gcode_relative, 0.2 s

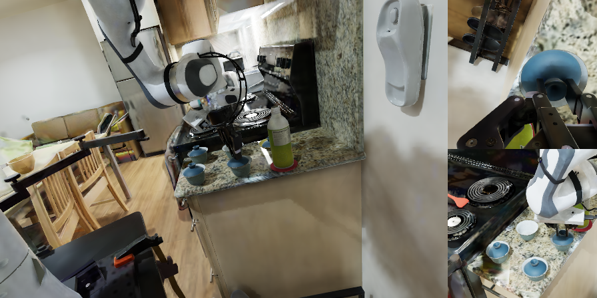R 529 230 80, 10 -1 -99, 9 100 0, 27. Camera 229 -386 393, 36 85 -38, 85 -47 -23

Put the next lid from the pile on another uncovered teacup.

G91 G1 X-0.4 Y-0.1 Z-1.0 A0.0 B0.0 C0.0 S0.3
